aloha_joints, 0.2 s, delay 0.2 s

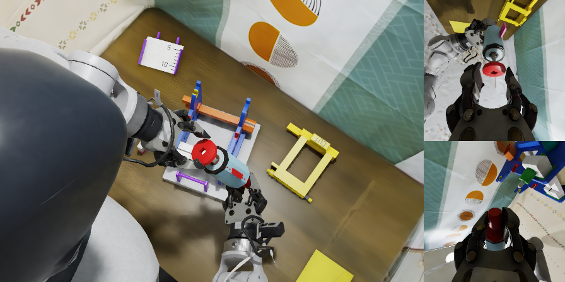R joints -107 -31 60 -130 91 -23 -4, 350 -136 203, 87 47 -15, -48 72 -51, 26. L joints 15 -54 -31 -133 -163 -13 71, 302 -49 371, 26 -65 -72, 96 28 9, 47. Camera 113 -203 1105, 28 19 -94, 55 -83 0
[0.270, -0.948, -0.543, -2.325, -2.852, -0.224, 1.237, 0.39, -1.863, -0.541, 1.055, -2.261, 1.596, -0.403, -0.070, 0.22]

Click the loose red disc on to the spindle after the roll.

[0.282, -0.951, -0.522, -2.326, -2.821, -0.243, 1.226, 0.03, -1.863, -0.541, 1.055, -2.261, 1.596, -0.403, -0.070, 0.00]
